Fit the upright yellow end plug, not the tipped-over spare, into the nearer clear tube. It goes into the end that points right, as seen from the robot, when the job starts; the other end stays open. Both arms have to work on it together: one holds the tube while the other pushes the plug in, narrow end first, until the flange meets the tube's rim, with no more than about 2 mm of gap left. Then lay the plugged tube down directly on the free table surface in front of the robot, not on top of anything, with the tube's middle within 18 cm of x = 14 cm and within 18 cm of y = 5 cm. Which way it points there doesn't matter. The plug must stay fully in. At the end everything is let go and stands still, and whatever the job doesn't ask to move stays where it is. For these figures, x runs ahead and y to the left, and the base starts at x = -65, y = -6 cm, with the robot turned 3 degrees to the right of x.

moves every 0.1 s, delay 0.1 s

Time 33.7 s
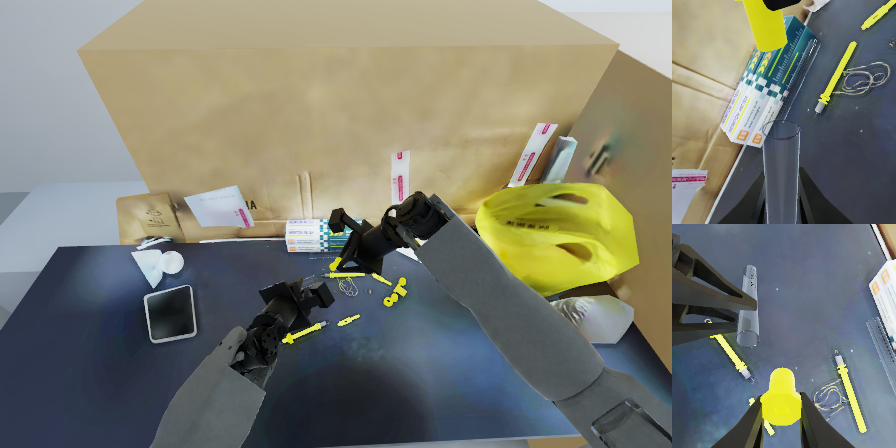C546 R499645354437577510520504598021e594633264 L480657352530543585546572448019e418648207 E500547

R494503496 L502501500
R496503497 L501500501
R497503498 L502500501
R497502498
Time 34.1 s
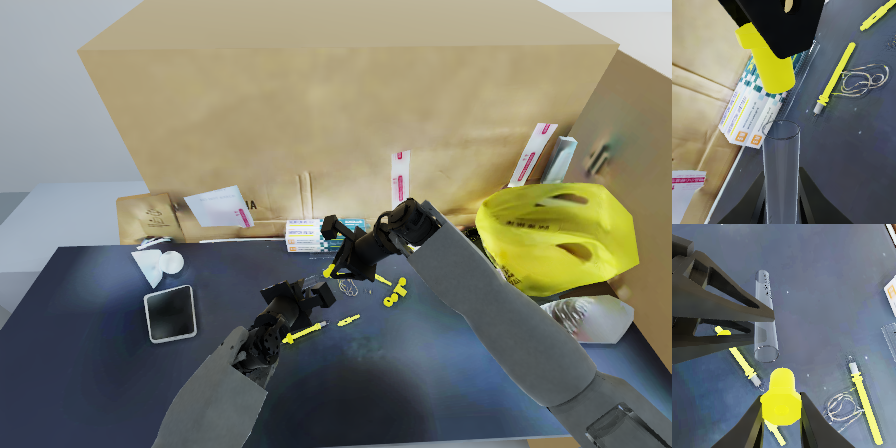C546 R496647352437577509519505598021e592634263 L481657352530543585546572448019e418648208 E500547

R497502498
R497502499e492506495
R497502498e491506495
R495502496
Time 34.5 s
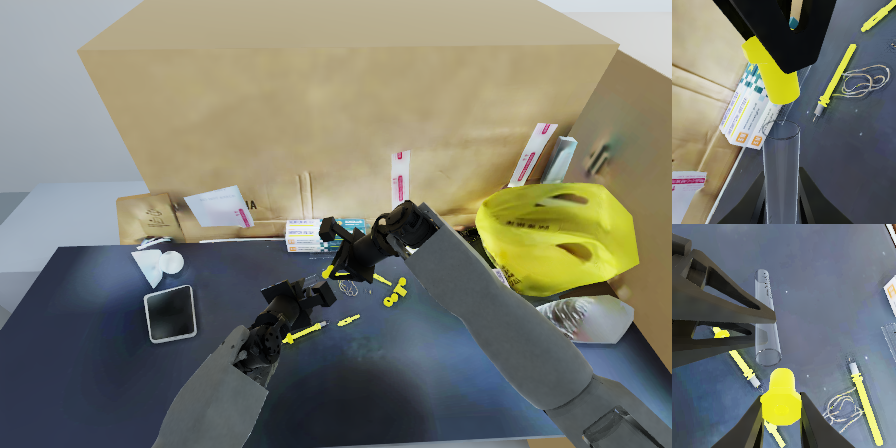C546 R495648352437577510520504598021e591635262 L481657352530543585546572448019e419648208 E500547

R498501499
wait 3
R499503498501501500490
R497505495502501499490
R494505494
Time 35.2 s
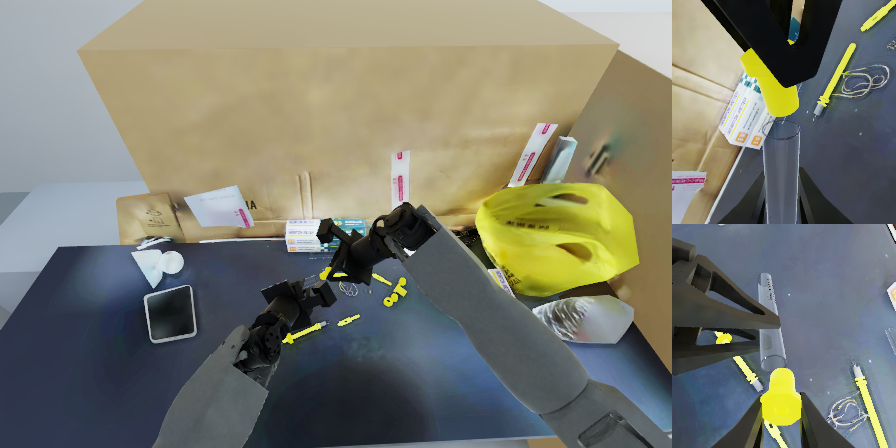C546 R494648351437577510521504598021e589636261 L481657352530543585546572448019e419648208 E500547

R493502496
R493499499
R493499499e488505497
R493499499e487505496
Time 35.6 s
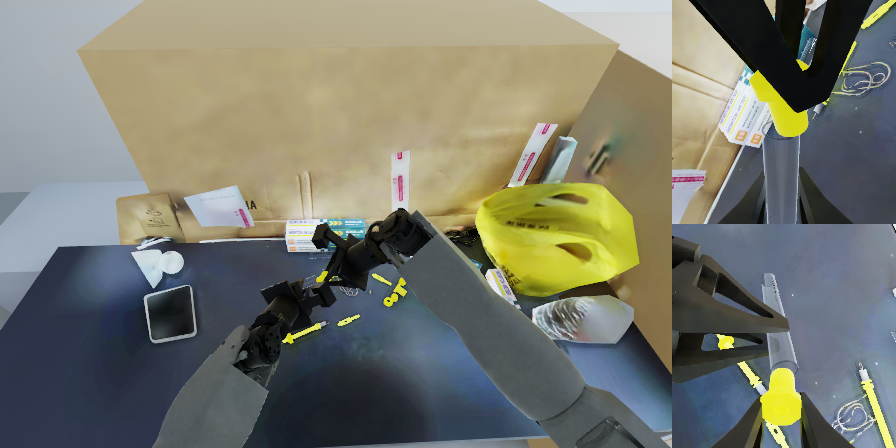C546 R492649350438578511521503598021e588637260 L481657352529543585546572448019e419648208 E500547

R491500497
R495500498499500501490
R496500498499500502490
R495499498499499505490
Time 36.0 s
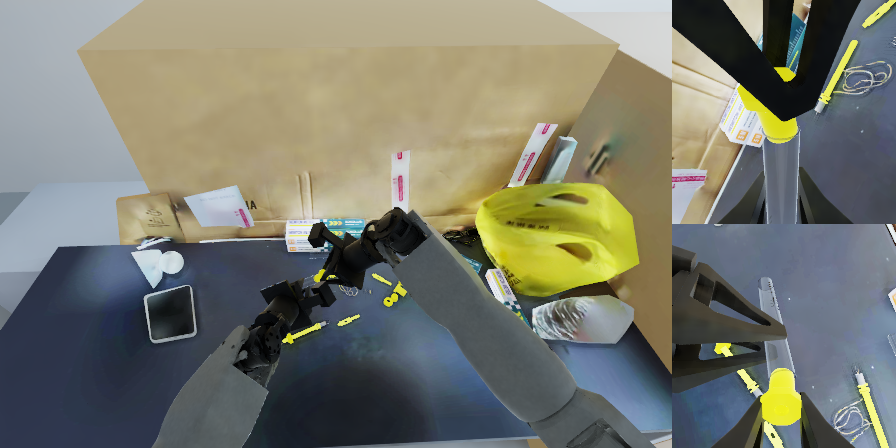C546 R491649350438578512522502598021e585638259 L480657352529543585546572448019e419648208 E500547

R495500497498498507490
R495502496498497508490e487509488
R496502497498497509490e486509488
R494504496498497510490
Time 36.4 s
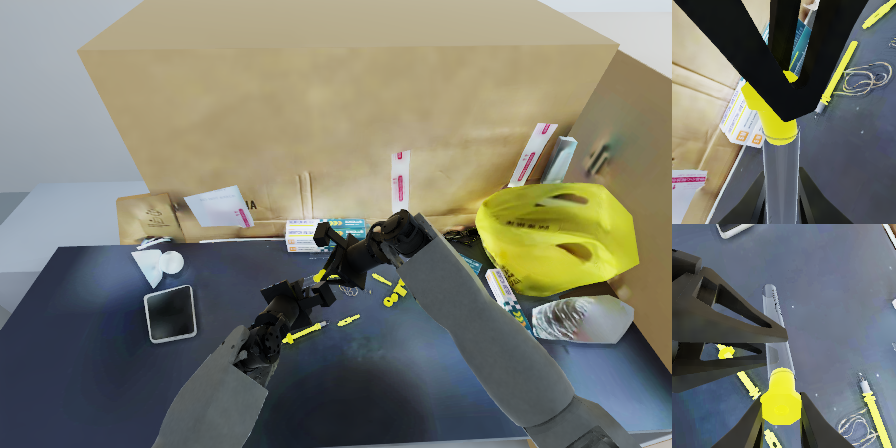C546 R491649351432572510520505598021e583640257 L480657352529543585546572448019e419648208 E500547

R495505497498496510490
R495505497498496510490
R495505498498497511490
R495503498498498507490
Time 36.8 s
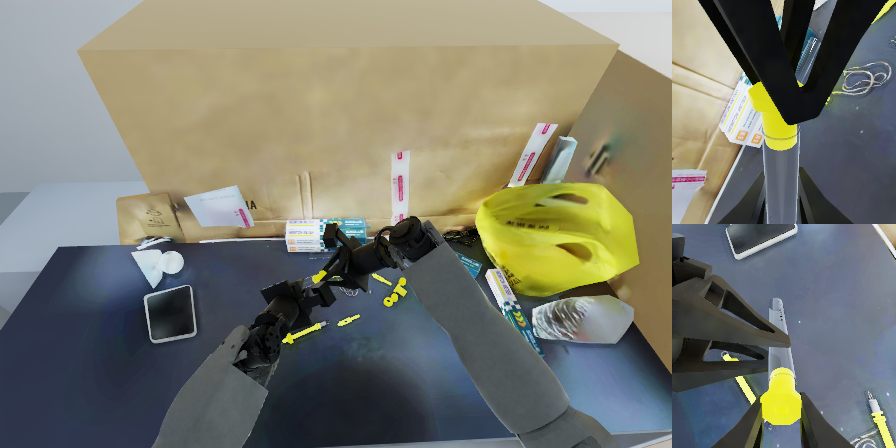C546 R490651351422562506515509598021e579643253 L480657352529543585546572448019e419648208 E500547

R496502497
R498500498
R498499499 L498499501
R498499499
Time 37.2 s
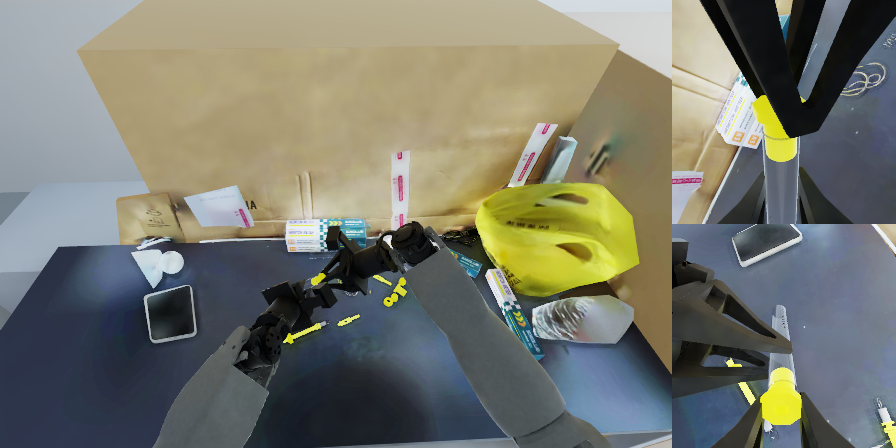C546 R490652350420559505514511598021e578643252 L481658352530544585546571447019e419648208 E500547

R499498499
R499499499
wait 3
R498501499500500502490
R496503499500499504490
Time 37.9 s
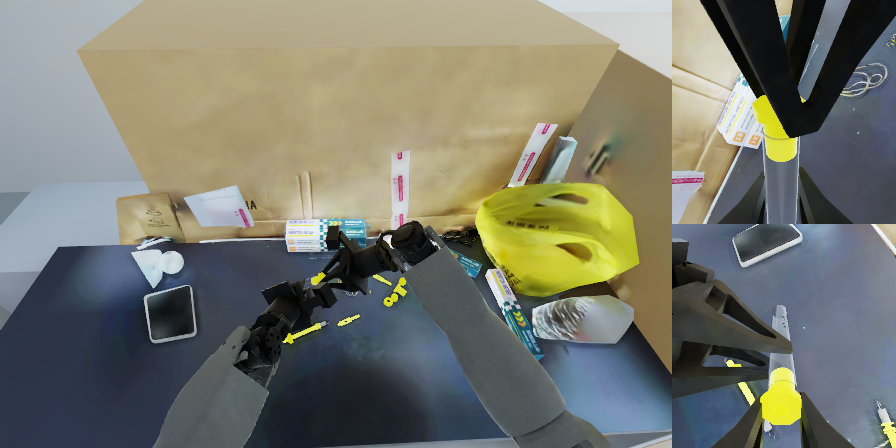C546 R490652350419559505514511598021e578643252 L481657352530543585546572448019e419648208 E500547

R494503500500499504490
R494505499499500503490
R494505499
R495505499
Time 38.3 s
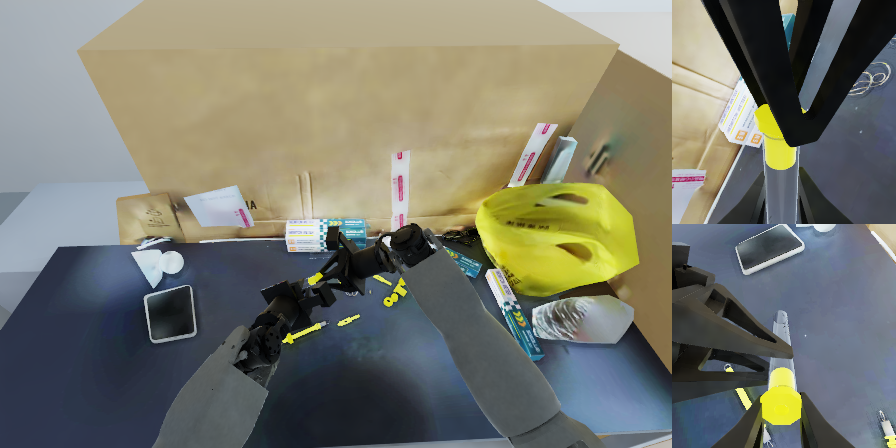C546 R488653351417556504512511599021e576644252 L480657352529543585546572448019e419648208 E500547

R496504499
R497502498 L502499500
R497501498 L502499500
R498502499 L502499500
R498502498
R498501499
R498501499
R498501499
hold
R499500499500499500526
R500500499500499500526
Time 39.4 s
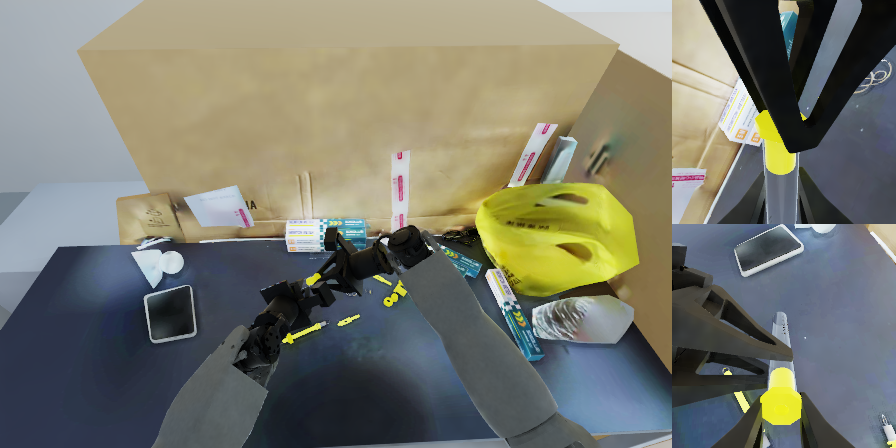C546 R487653351417555504513511599022e575644251 L480657352529543585546572448018e419648208 E500547

R500500499500500500522
R504499504500501500505 L496500501
R504500503 L496500501
R503500503 L497501500
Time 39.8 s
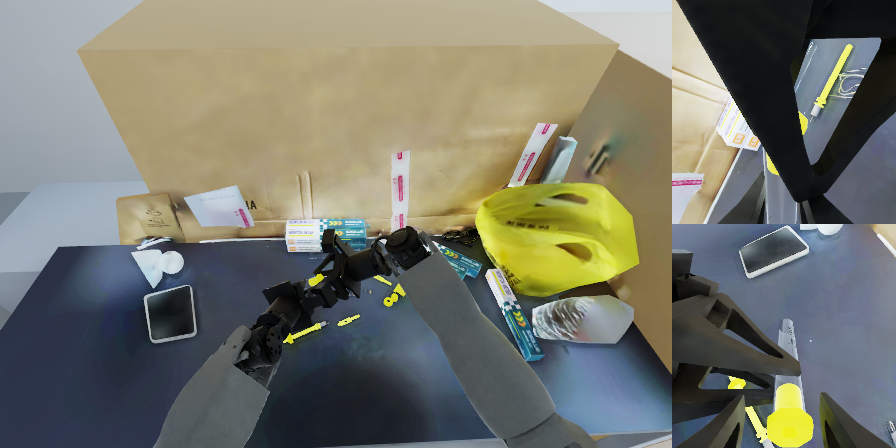C546 R486653350416555503511512599045e575644251 L482657352530543585546571447018e419648208 E500547

R503500502 L498501500
R507497502 L498501500
R512494501
R521488500 L498503501497501503490
R531484502 L498505501493501505490
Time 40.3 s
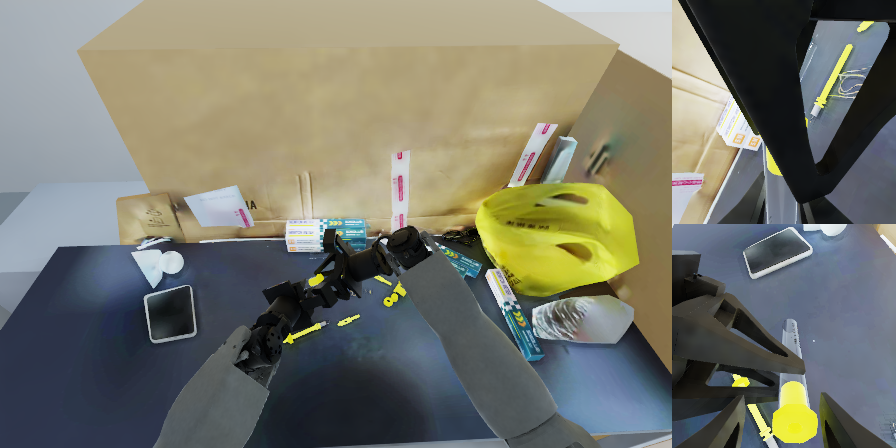C546 R487652349416554501510513599045e576644251 L482658352530544585546571447018e418648209 E500547

R539488502 L496505503491501507490
R540495501 L494505505490502508490
R534500500 L494504505491502507490
R533503499 L493505505490502508490
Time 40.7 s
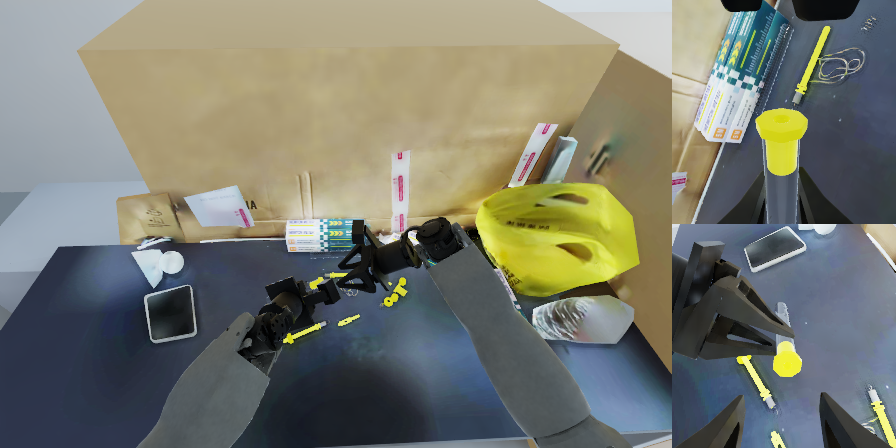C546 R501647350416554502511512599045e585643250 L482660352528557577539566436018e415646216 E500547

R535502499 L493508504488503509490
R526502499 L494505504491502507490
R525503501 L491502507491502507490e496494523
R524502500 L492507505487503509490e497493528
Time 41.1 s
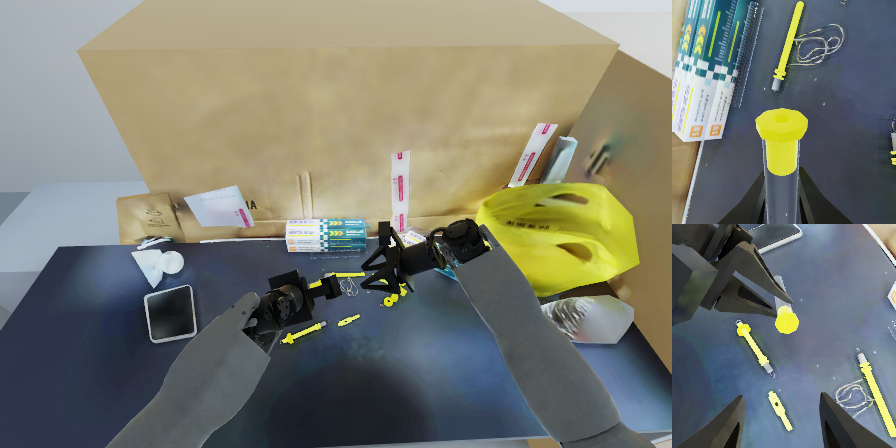C546 R513648350416555503511513599045e592642248 L481663352525571566529559425018e411643226 E500547

R521502499 L494511505485503509490
R516502499 L494507507486504509490
R509501500 L489505509486504510490
R504500500 L487505510485504510490e500487536
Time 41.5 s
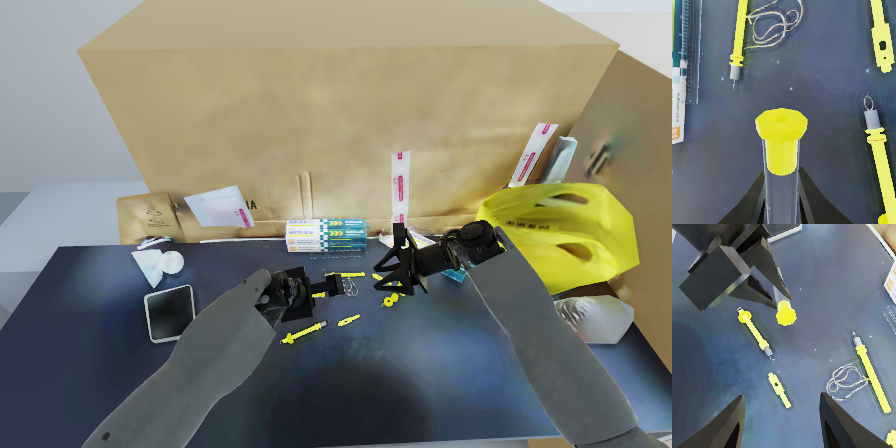C546 R519649349416554502511513599045e595642247 L480669351519587546517543412018e410639238 E500547

L488505510485504509490e506489534
L494506509485504507490
L499509504484505507490
L496508506484505507490
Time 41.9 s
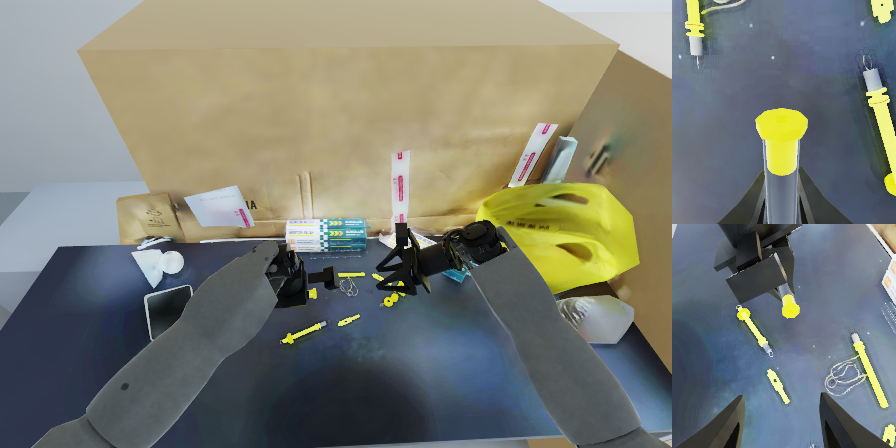C546 R520649349416555502511513599045e596642246 L476673353509597523507523403018e410634251 E500547

L494505509486505507490
L495505509486505506490
L497506507491503504490
L499507504496501501490e499491512
